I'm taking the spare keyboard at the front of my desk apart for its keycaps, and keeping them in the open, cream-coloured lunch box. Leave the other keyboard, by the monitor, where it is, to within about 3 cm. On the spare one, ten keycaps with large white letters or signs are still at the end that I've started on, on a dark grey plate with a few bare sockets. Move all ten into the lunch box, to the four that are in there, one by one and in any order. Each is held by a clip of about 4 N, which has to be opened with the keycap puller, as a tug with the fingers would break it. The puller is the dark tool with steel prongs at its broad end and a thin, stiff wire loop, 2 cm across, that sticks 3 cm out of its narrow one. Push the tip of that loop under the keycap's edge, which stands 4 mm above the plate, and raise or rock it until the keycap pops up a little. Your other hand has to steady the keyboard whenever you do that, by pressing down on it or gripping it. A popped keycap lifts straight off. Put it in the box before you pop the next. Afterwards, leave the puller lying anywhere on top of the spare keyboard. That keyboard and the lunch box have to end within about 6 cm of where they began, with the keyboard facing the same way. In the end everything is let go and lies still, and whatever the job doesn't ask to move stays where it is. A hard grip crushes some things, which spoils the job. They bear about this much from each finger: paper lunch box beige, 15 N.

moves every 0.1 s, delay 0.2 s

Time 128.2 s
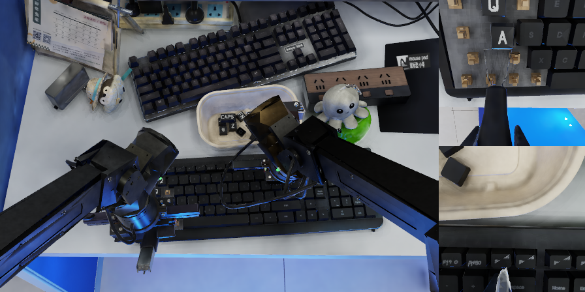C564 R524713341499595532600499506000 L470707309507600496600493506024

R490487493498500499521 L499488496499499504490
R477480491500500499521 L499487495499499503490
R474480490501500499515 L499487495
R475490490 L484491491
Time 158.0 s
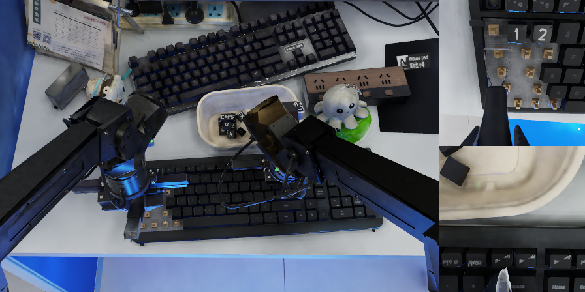C564 R524713341500595532600499505000 L464703319500600492600500506024

R502506497 L502502498
R502506497 L502502498
R502506497
R502506497
R502506497
R502506497
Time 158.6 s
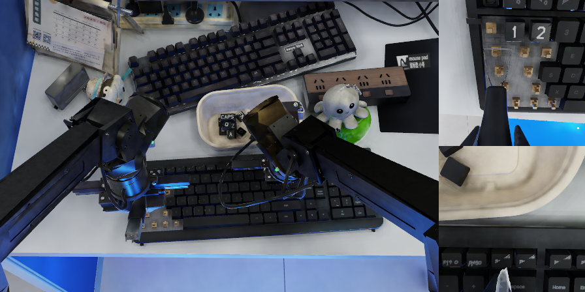C564 R524713341499595532600499505000 L465703318501600491600500507024

R502506497 L500503500
R502506497 L500505500
R502506497 L500507501
R502506497 L500507501
R502506497 L500506501
R502506497 L500504501
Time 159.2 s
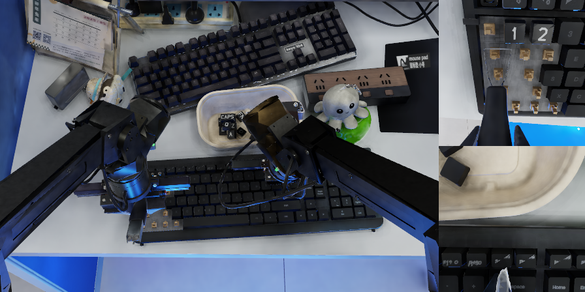C564 R524713341499595532600499505000 L465706318501600491600500507024

R502506497 L500502501
R502506497
R502506497
R502506497
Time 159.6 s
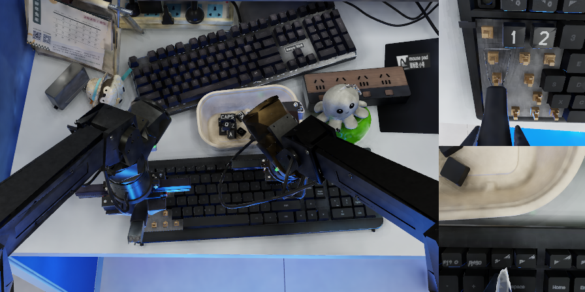C564 R524713341499595532600499505000 L465707318501600491600500507024

R502507497
R502506497
R502506497
R502506497
R502507497 L500501501
R502507497 L500501502
R502507497 L500501504
R502507497 L500500505
R502507497 L500500505
R502507497 L499501504
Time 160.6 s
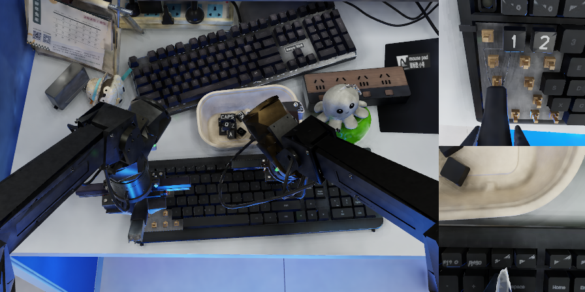C564 R524713341499595532600499505000 L465707319501600491600500507024

R502507497 L499501502500500499490
R502507497 L499501502
R502507497 L498501502501500495490
R502507497 L497500502501500492490
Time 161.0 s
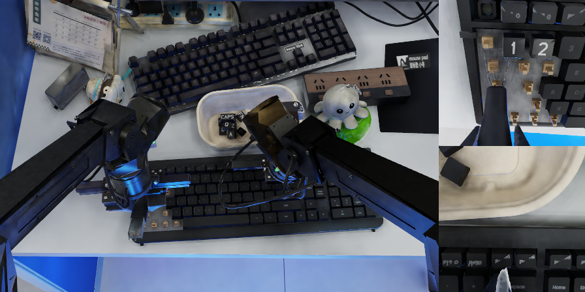C564 R524713341499595532600499505000 L465707320502600491600499507024

R502507497 L497500502501500491490
R502507497 L497501502502500492490
R502507497 L497501501502500492490
R502507497 L497500502501501492490
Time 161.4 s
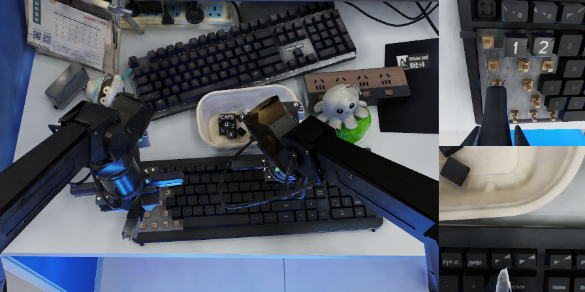C564 R524713341499595532600499505000 L464707320512599491599489508024

R502507497 L498500502501501496490
R502507497
R502507497 L501501499501501504490
R502507497 L501501497501501507490
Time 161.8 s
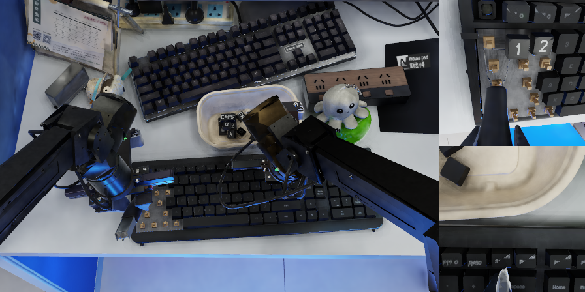C564 R524713341499595532600499505000 L463707320520598492598481508024

R502507497 L502501494500500509490
R502507497 L502501492499499509490
R502507497 L502499492499499509490
R502507497 L501497493499499509490
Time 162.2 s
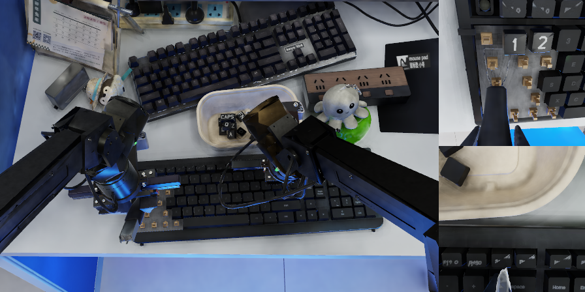C564 R524713341499595532600499505000 L464707319512599493599488506024

R502501497 L500494496499499507490
R502494497 L499491496499499506490
R489487495499499499522 L499488497499499504490
R476481494501499500522 L499487497
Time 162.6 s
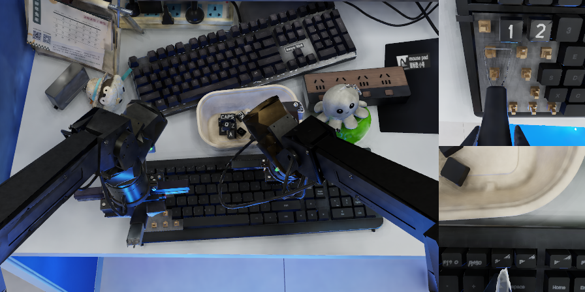C564 R524713341500595532600499505000 L465706317504600492600497507024

R472482493502500500515 L498487497
R472493493502501498500 L486491493
R470501496503502497500 L474495490
R466503497504502498500 L466498488
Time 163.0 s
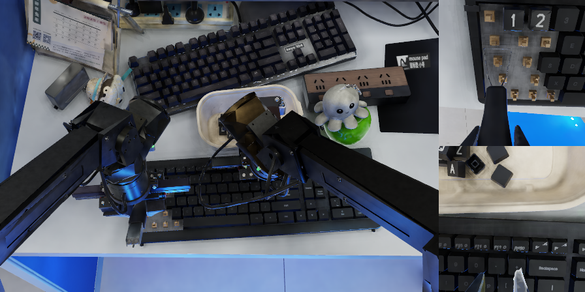C564 R514706339497594534600500508021 L464702316501600491600499508024

R477502498504502499500 L475499492
R477501499504502499500 L476498492
R471501500505502499500 L471499491
R464502498506501499500 L466498489
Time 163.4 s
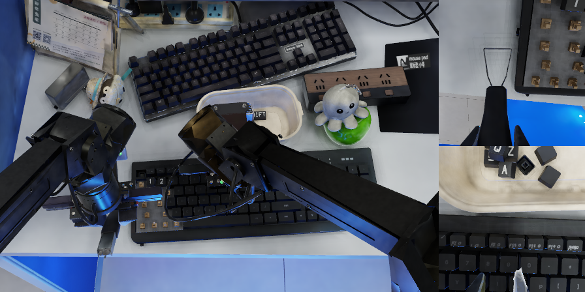C564 R502706338498592538600499507021 L454701312502600490600499509024

R476503497504501498500 L476499492
R477502499504502498500 L476499491
R473501500505502498500 L471499489
R466502498506501498500 L466499488
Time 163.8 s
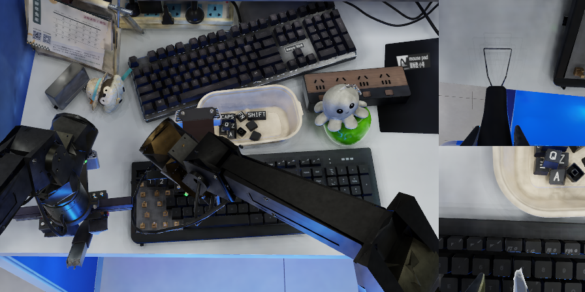C564 R490707338498590544600499507021 L444701308502600491600499509024

R476502496504501498500 L476499491
R481502498504502498500 L489499496
R482500501504502498500 L497499499
R481501499504501498500
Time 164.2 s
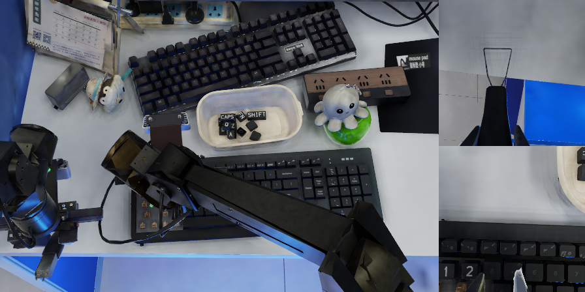C564 R477707337498587549600499507021 L434701304502600491600499509024

R485502497503501498500
R489502499503501498500
R492501500502501498500
R494501500
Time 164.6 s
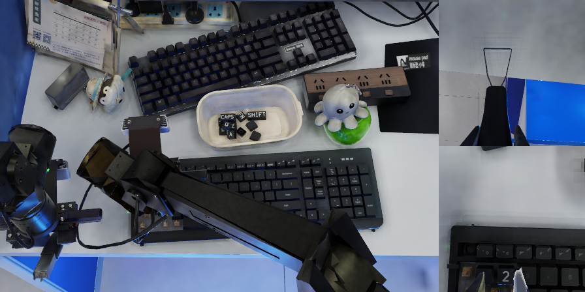C564 R470707337498585552600499507021 L434701304502600491600499508024

R496501499502501498500
R499504499
R500507499
R501508500
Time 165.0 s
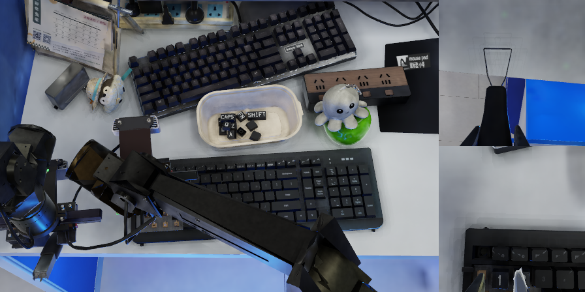C564 R466708337498585553600498507021 L434701304502600491600499508024

R501508500
R501504500
R501502500
R501502500
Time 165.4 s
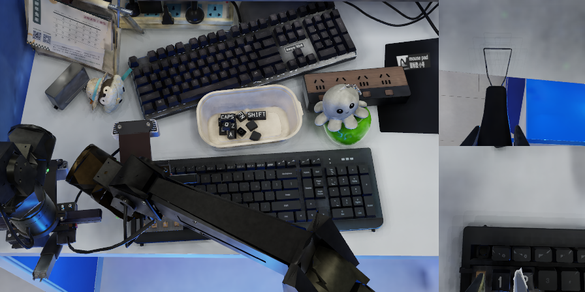C564 R466710337498585553600498507021 L434701304502600491600499508024

hold
hold
hold
hold
hold
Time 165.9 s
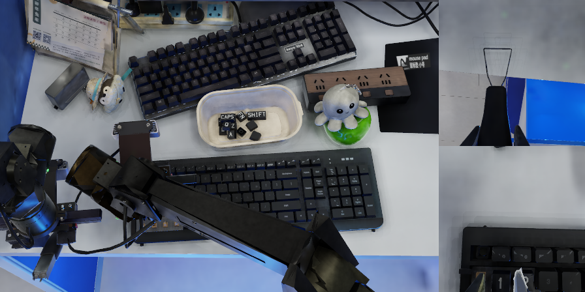C564 R466710337499584554600497506021 L434701304501600491600499508024

hold
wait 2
R501504499
R501508499
R500506499
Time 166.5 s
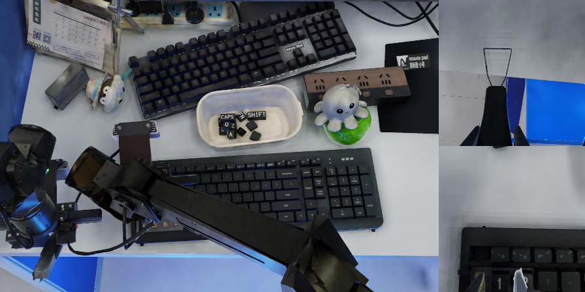C564 R466711337500584554600496506021 L434701304501600491600499508024

R498503500
R498503499
R499502499
R499502499
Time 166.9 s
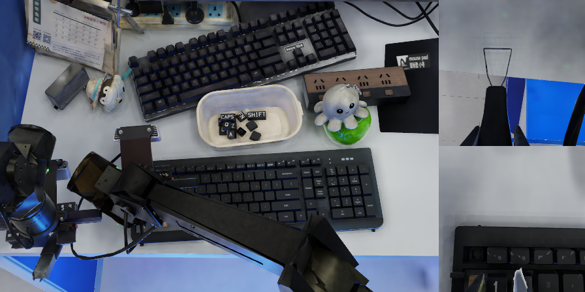C564 R467713337501583556600495506021 L434701304501600491600499508024

R499502499
R499501499498500501489
R499501498498500501489
R499502498498500501493
hold
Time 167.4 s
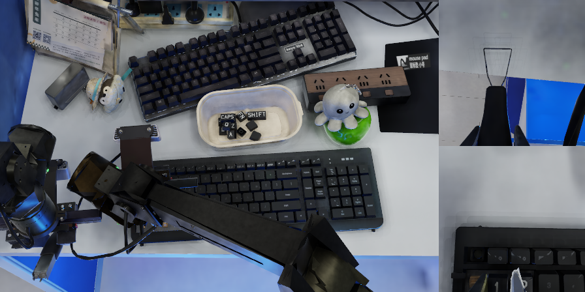C564 R467713337500583556600496506016 L434701304501600491600499508024

R501500499
R501499499
R501496499499500500507
R500494499
R501491499
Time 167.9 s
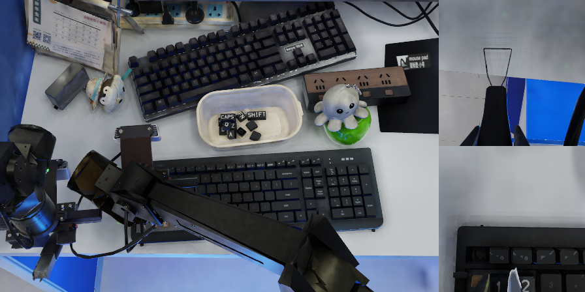C564 R466713337499584555600497505014 L434701304501600491600499508024

R501489499
R501492499
R501495499
R499495500
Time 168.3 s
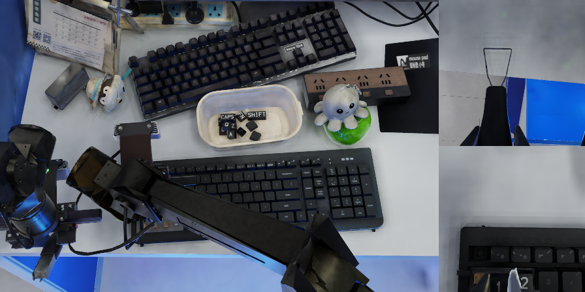C564 R467711337499584554600497506014 L434701304501600491600499508024

R499495501
R499495501
R499496501
R499496501
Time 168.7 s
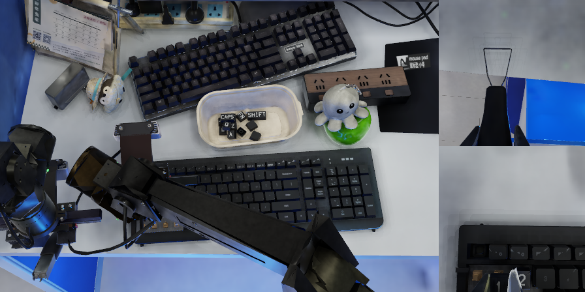C564 R467711336500585553600497506014 L434701304501600491600499508024

R499497501
R500497502
R500498502
R500498501
hold
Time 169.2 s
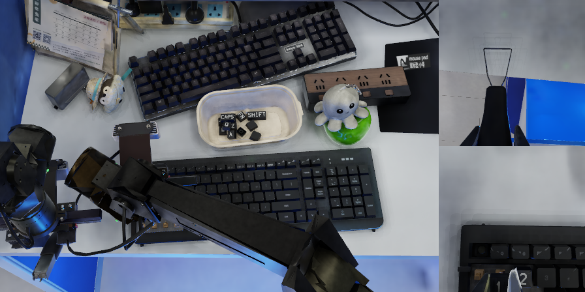C564 R467710336500584554600497506014 L434701304501600491600499508024

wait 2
R513489510499500500500
R526479520497500500500
R533481526496499500500
R534490525495499500500
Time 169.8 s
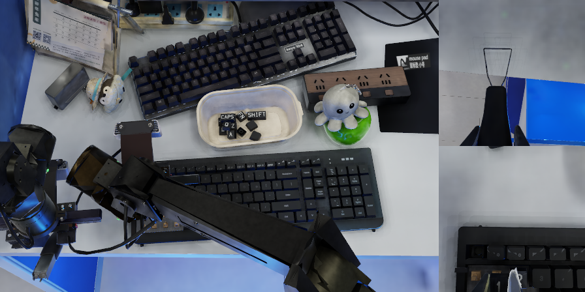C564 R469708338500584554600497505014 L434701304501600491600499508024

R528500519493498499500
R525500518493497500500
R528498519493498500500
R529497520494498501500
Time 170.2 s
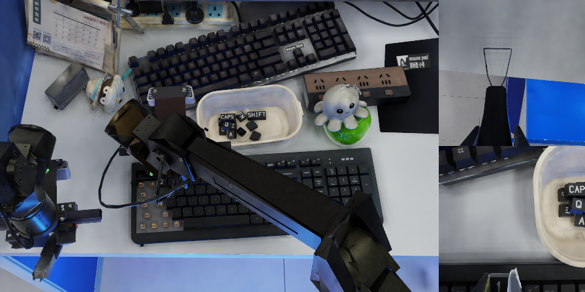C564 R482704348501587549600496504014 L434701304501600491600499508024

R529497520494498501500
R528497520493498501500
R527497519493498500500
R528500519493498500500
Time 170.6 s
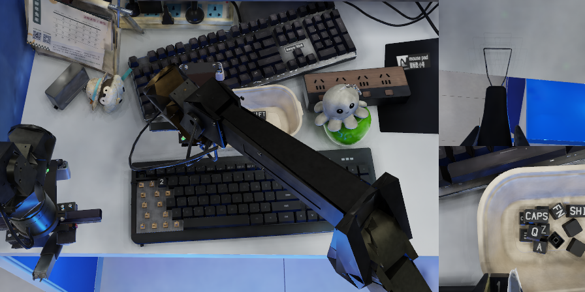C564 R493703357501590543600497504014 L434701304501600491600499508024

R529505517492497499500
R528504517492497500500
R526510517493498500500
R522516513493498500500
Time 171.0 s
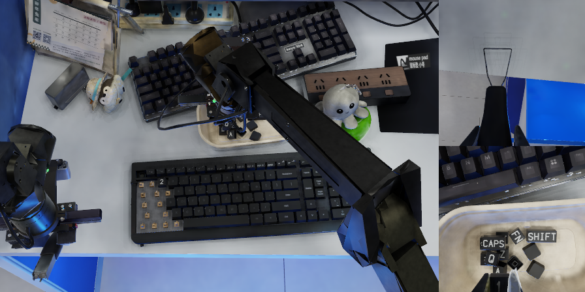C564 R504701366501593537600497504014 L434701304501600491600499508024

R517517510494498500500
R508517504496498500500
R501517500498498501500
R497518498498498501500
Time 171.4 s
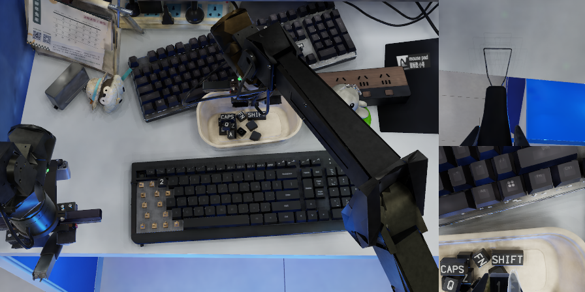C564 R513705372502595532600497504014 L434701304501600491600499508024

R496511500
R496507501
R497505499
R497505499
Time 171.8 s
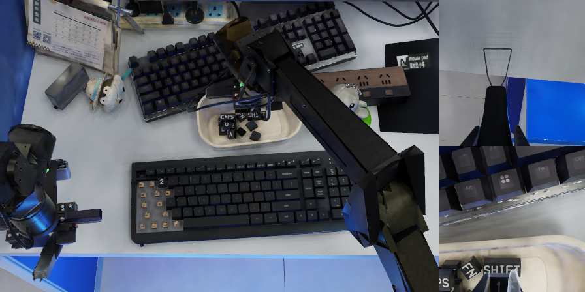C564 R514711372503595530600496504014 L434701304501600491600499508024

R497506499
R497506499
R497505499
R497501500500498502514
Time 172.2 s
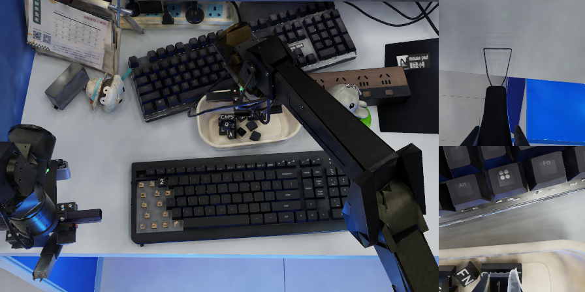C564 R514714372503595530600496504014 L434701304501600491600499508024

R497500500500498502507
R497500499
R497499499
R497498499
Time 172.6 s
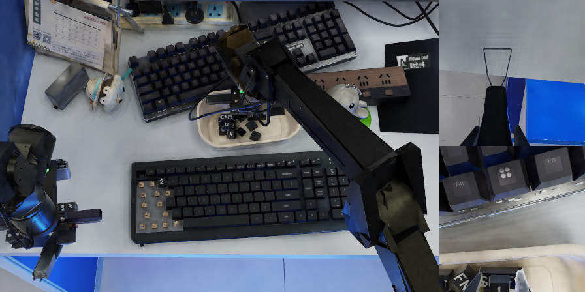C564 R514715372503595530600496505023 L434701304501600491600499508024

R497498499
R498499500
hold
hold
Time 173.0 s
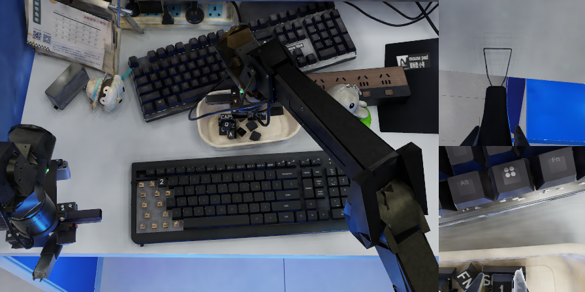C564 R513715372501595530600497506021 L434701304501600491600499508024

hold
hold
R501485499
R501470498
R502469497
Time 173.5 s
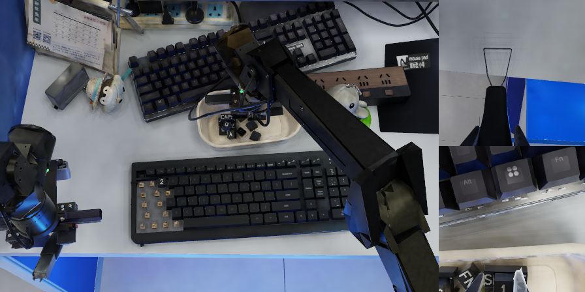C564 R513715372501595530600497506021 L434701304501600491600499508024

R507480482499500500494 L514500505
R511491468498500499494 L528500511
R507492473 L528500511
R505494475502501501494 L527500511
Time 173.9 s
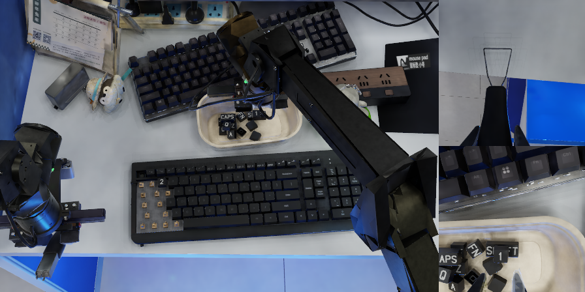C564 R515705368501596529600497506018 L436701305500600491600500506024

R509500470501501501494 L530500512
R509501473 L529500510499499499490
R508500474 L529500511
R510501470 L531499512
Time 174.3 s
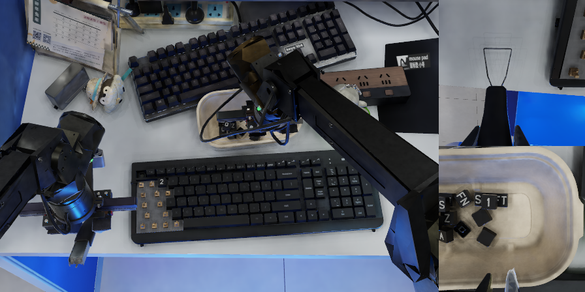C564 R519703356500596529600498507011 L447701310500600491600500506024

R509501472 L529500509
R507508480501501500490 L528500508
R506515485501501499490 L526500508
R505517488 L524500508
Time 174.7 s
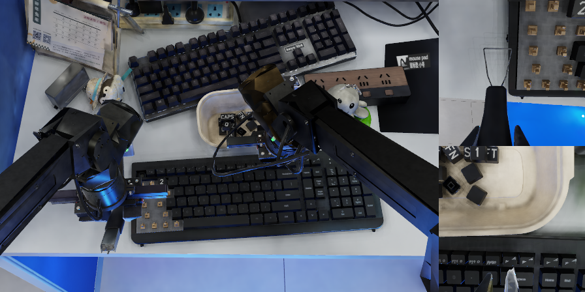C564 R522703345499596529600499507010 L457701314501600491600500505024

R503512491 L518500506
R502511497 L515501504
R501512500 L512502503
R501512501 L510503502
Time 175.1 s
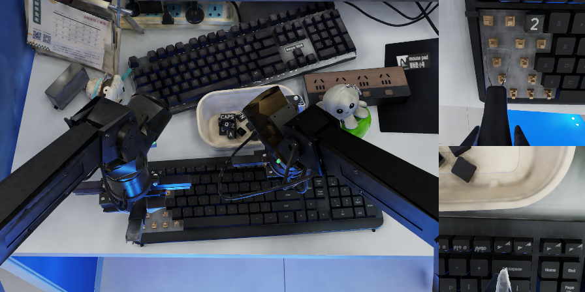C564 R524708340499596529600498508000 L466701317501600491600500506024

R501512501 L508502502
R502511500 L507502502
R502511500 L506503501
R502511500 L504506500
